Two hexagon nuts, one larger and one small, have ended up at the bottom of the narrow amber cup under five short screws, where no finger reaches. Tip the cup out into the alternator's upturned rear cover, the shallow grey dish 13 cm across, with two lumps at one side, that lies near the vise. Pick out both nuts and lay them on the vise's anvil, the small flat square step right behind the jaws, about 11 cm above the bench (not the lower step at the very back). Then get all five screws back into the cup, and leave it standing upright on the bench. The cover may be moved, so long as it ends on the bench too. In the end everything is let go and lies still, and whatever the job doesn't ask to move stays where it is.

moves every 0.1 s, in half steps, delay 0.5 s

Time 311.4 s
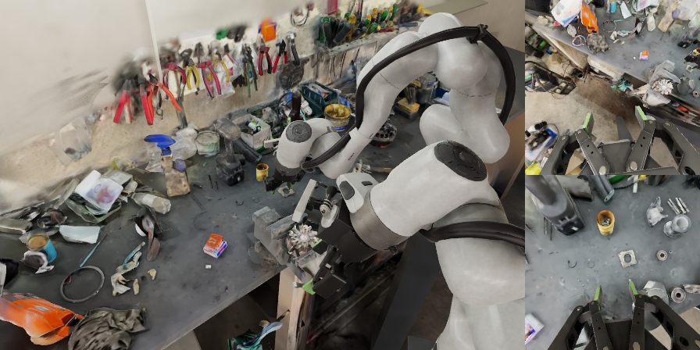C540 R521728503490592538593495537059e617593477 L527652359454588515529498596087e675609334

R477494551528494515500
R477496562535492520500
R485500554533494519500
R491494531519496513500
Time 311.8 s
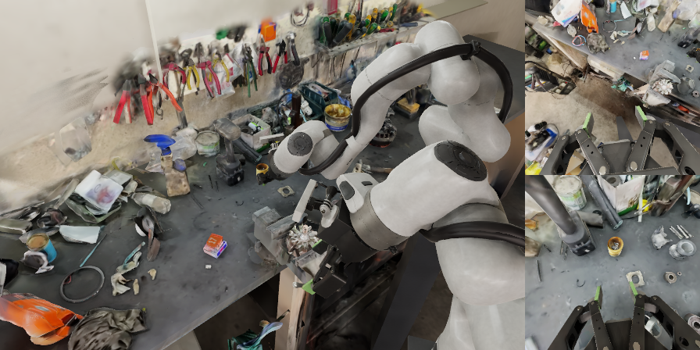C540 R513728513480582553592497539059e613598470 L527652359454588515529498596087e675609334

R495494526517496512500
R496492533519494513500
R495498535522494514500
R499502513512496507500
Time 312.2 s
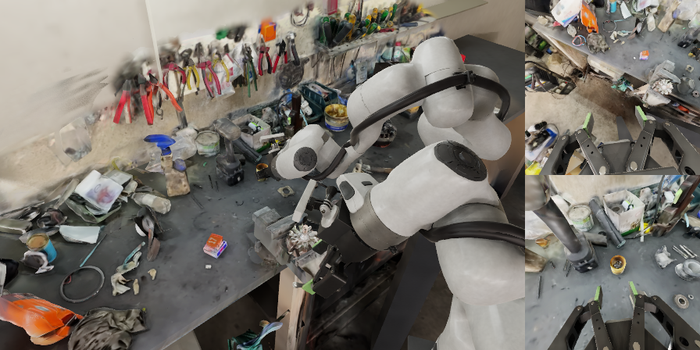C540 R510728522471570565591498542059e610605460 L527652359454588515529498596087e675609334

R495494511508498506500
R495490517508498506500
R496496518510496507500
R497500512510496507500
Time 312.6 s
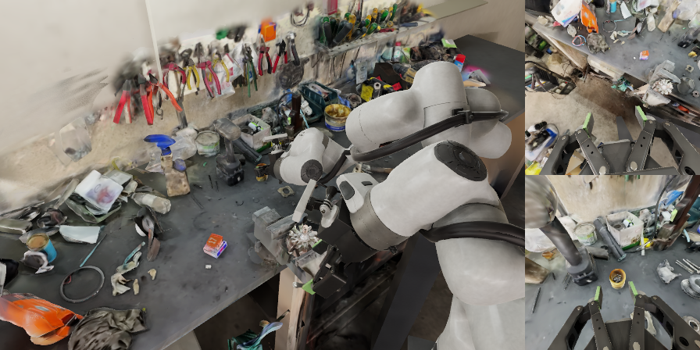C540 R509728531463554575589499545059e609617446 L527652359454588515529498596087e675609334

R497494512508498506500
R498494514508498506500
R495494511507498505500e506554472
R497496503505498504500e508540477
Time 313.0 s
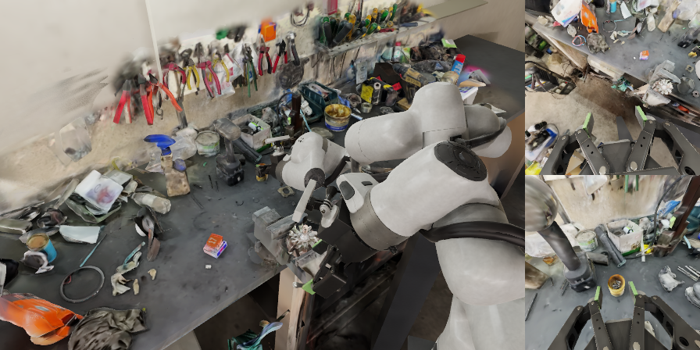C540 R508728534460548578589499546059e608626440 L527652359454588515529498596087e675609334

R499496497
R501494498
R499492502
hold
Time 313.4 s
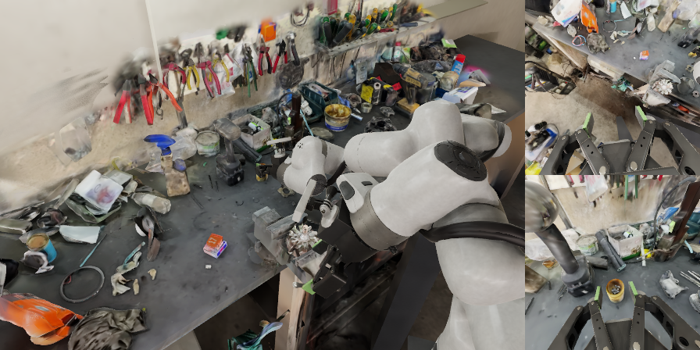C540 R508728538457541581588499547059e608635434 L527652359454588515529498596087e675609334

hold
hold
hold
hold
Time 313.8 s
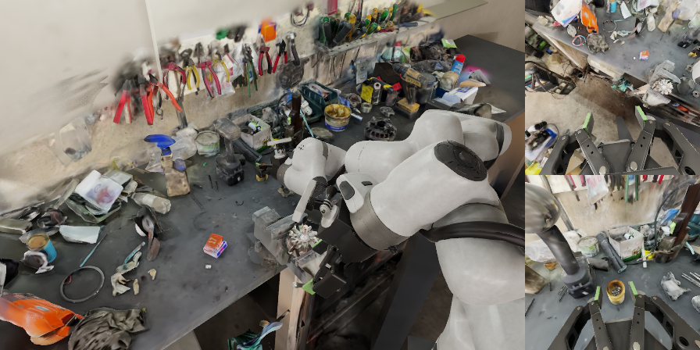C540 R508728538456539581588500548059e609640432 L527652359454588515529498596087e675609334

hold
R496524509
R490548517
R486558522
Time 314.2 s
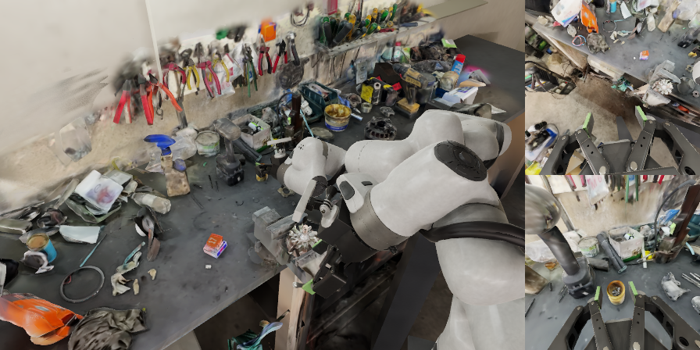C540 R508728538456539581588500548059e609641432 L527652359454588515529498596087e675609334

R483548519e478570499
R488530512e490554498
R492526509
R493514506500498500460
R494504504498500499460
R497502503498500499460
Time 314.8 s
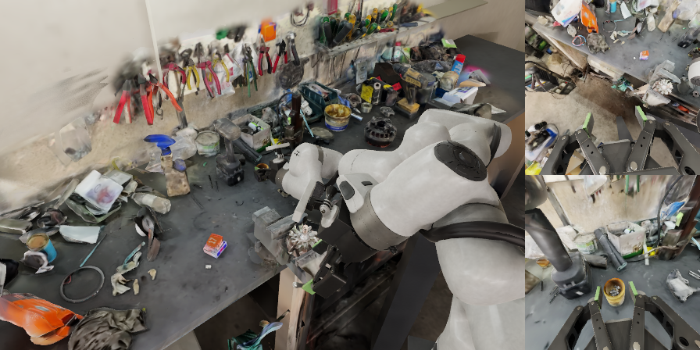C540 R507735541456539581588499548059e606647432 L527652359454588515529498596087e675609334

R497504501500500500460e502512496
R498504499500500500460e504516495
R500502500500500500460
R503494499
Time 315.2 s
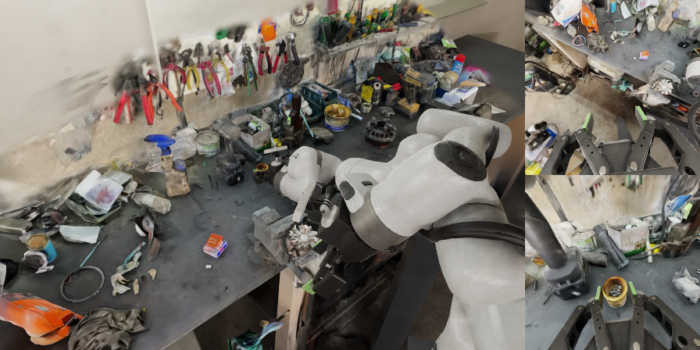C540 R505740543456539581588500548052e604655432 L527652359454588515529498596087e675609334

R503486499
R500464500
R498448499
R500464500
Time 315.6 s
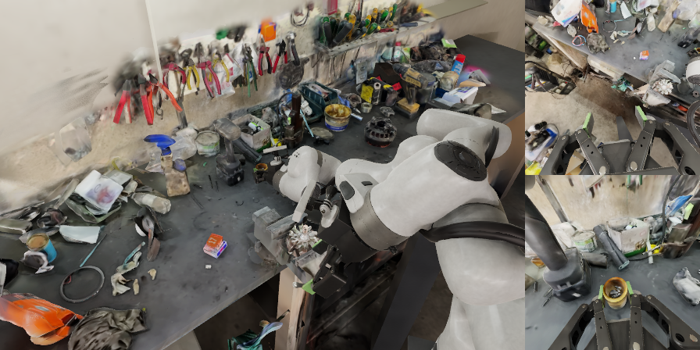C540 R505739543456539581588500548047e604656432 L527652359454588515529498596087e675609334

R502488501
hold
hold
R497496501
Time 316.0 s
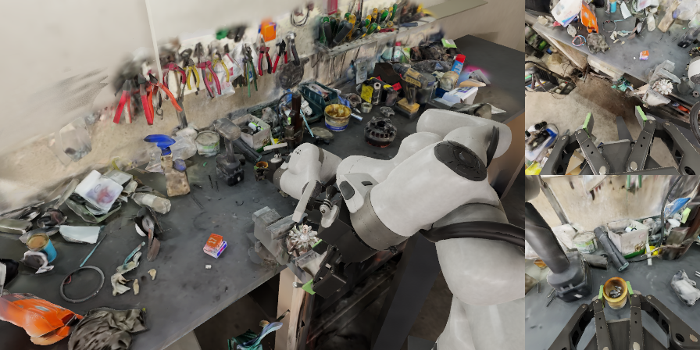C540 R505735543456540581588500548047e605654432 L527652359454588515529498596087e675609334

R497496501
hold
hold
hold
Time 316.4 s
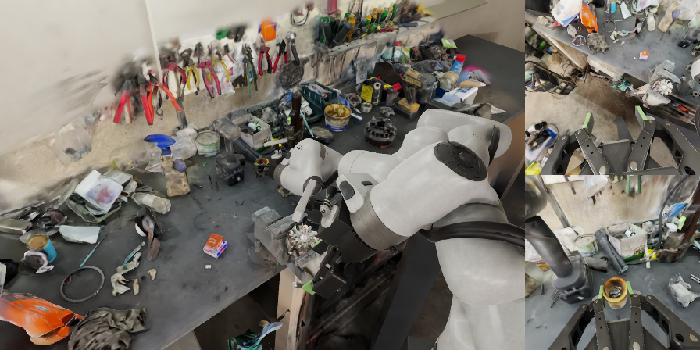C540 R505733543456540580588500548047e605650432 L527652359454588515529498596087e675609334

hold
R507494484487494490490
R513490466474490480490
R520482461467490477490
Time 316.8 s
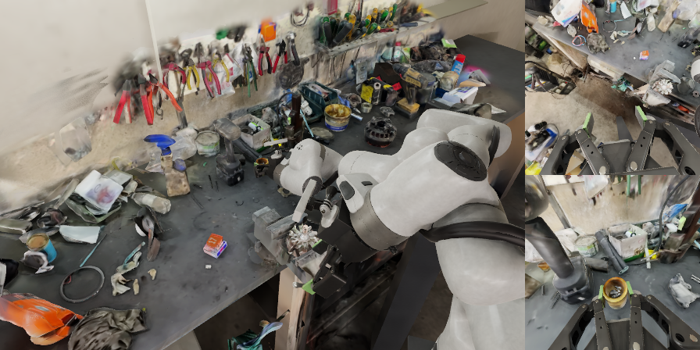C540 R505732543456539581588500548047e606650432 L527652359454588515529498596087e675609334

R517482466469490476490
R518492460469490476490
R519492458469490476490
R519484456469490476490e532368656
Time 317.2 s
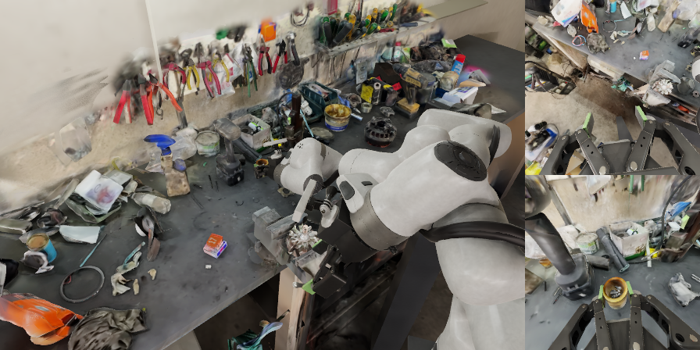C540 R506733540455545577586499551047e606645434 L527652359454588515529498596087e675609334

R522488455468490477490
R528494447469490476490
R530490446469490476490
R535490445468490477490
